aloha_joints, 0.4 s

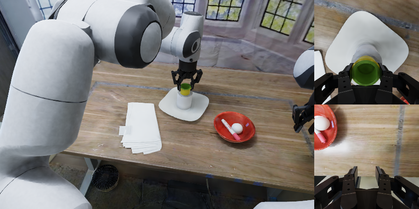R joints -3 -12 -18 -149 -5 137 -62, 399 -400 190, 0 1 -100, 0 -100 -1, 36. L joints -21 37 0 -91 -1 128 -80, 650 -1 118, 0 0 -100, 25 -97 0, 45. Camera -120 -2 703, 73 13 -67, 17 -99 0
[-0.374, 0.646, 0.008, -1.596, -0.014, 2.241, -1.401, 0.53, -0.049, -0.216, -0.317, -2.595, -0.093, 2.387, -1.080, 0.42]

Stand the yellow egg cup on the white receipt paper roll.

[-0.376, 0.646, 0.009, -1.594, -0.011, 2.241, -1.405, 0.06, -0.049, -0.216, -0.317, -2.595, -0.093, 2.387, -1.080, 0.42]
